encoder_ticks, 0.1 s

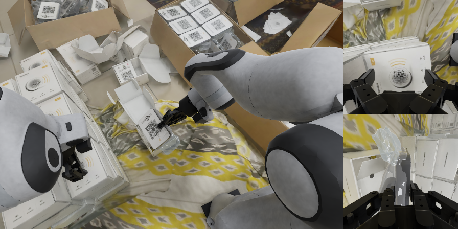R joints -1 -2 -7 -150 61 115 76, 389 -85 179, -2 81 -58, -10 58 81, 23. L joints 0 -39 1 -153 -1 113 45, 332 200 310, -1 -1 -100, -100 0 1, 85. Camera 111 6 865, 40 -18 -90, -39 -92 1
2032,2024,1970,345,2745,3354,2909,23,2046,1600,2056,307,2041,3330,2566,85

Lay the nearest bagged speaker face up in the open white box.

2042,2077,1981,363,2771,3384,2881,0,2046,1600,2056,307,2041,3330,2566,85
